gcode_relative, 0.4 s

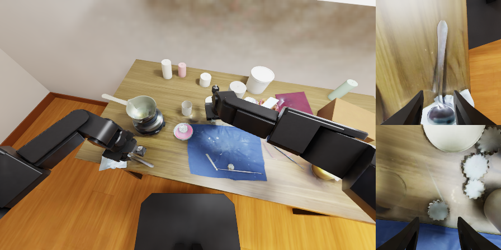R 578 -102 36, 21 2 -98, 9 -100 0, 46. L 393 232 47, -5 -17 -98, -95 32 0, 35. Base. Camera 216 27 579, 51 -2 -86, 1 -100 2

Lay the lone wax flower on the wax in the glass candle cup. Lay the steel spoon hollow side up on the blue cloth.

T1 G91 G1 X2.9 Y0.9 Z-10.8 A0.1 B0.1 C0.0 S45.7
T2 G91 G1 X1.3 Y-4.3 Z-10.9 A-1.4 B-0.5 C1.2 S36.2
